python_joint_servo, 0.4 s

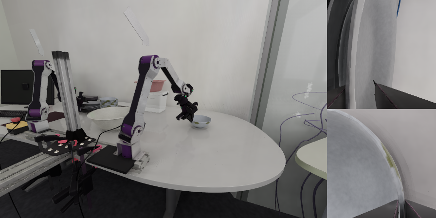R joints -18 114 72 -21 10 109, 423 -455 52, 36 -29 -89, -70 54 -46, 5. L joints 25 112 40 49 9 -86, 439 464 85, 90 24 -37, 36 10 93, 18. Camera -372 -583 348, 90 36 -27, 37 -93 0
right.servo_j([-0.310, 1.982, 1.251, -0.370, 0.178, 1.903])
right.gripper.move(0.005)
left.servo_j([0.430, 1.954, 0.701, 0.854, 0.161, -1.504])
left.gripper.move(0.018)

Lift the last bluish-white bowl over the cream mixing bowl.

right.servo_j([-0.307, 1.908, 1.355, -0.535, 0.180, 1.904])
right.gripper.move(0.000)
